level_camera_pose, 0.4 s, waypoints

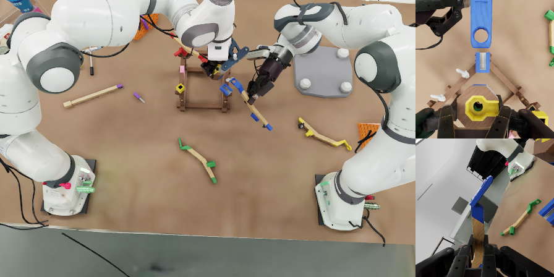R 170 994 519, -56 17 -81, -41 79 45, 17. L 51 990 643, 2 100 -2, -72 0 -69, 57. Camera 1205, 2 94 35, 100 -2 0
R542748380444517419459579545017 L513748411502600498428500431057

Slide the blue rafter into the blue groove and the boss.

R542749380444517419459579545000 L513747410502600498428500431017
